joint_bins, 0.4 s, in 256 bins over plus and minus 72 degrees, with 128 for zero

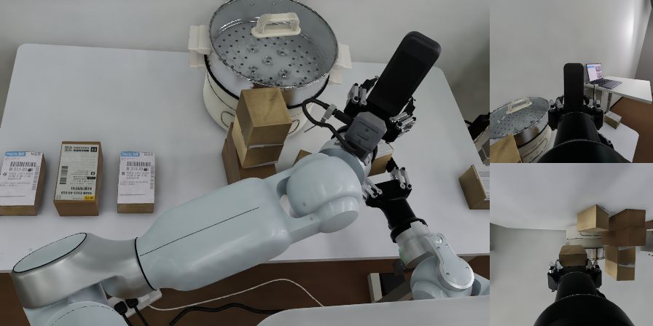R joints -70 38 -8 104 -144 -22 -27, 499 -224 169, 98 20 -5, -20 98 -2, 67. L joints 24 -73 37 -112 -48 26 -38, 505 -201 355, 75 -64 -17, -65 -76 0, 62. Camera 8 202 915, 52 -19 -83, -11 -98 16

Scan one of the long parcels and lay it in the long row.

117 141 165 99 133 124 165 82 128 128 128 128 128 128 128 65
